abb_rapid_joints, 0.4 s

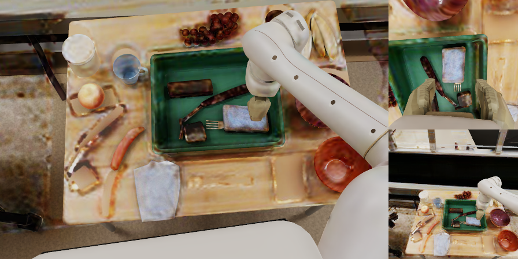R joints -26 48 57 72 -36 79 -52, 545 -219 150, -1 0 -100, -99 15 1, 79. Camera 134 -12 1250, 31 -4 -95, -13 -99 0
MoveAbsJ [-26.2,47.9,57.0,71.9,-35.7,78.9,-51.8], vmax, fine, tool0;
g_MoveTo 79.2;

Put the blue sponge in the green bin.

MoveAbsJ [-27.0,45.8,56.8,69.7,-34.0,81.4,-53.8], vmax, fine, tool0;
g_MoveTo 79.9;
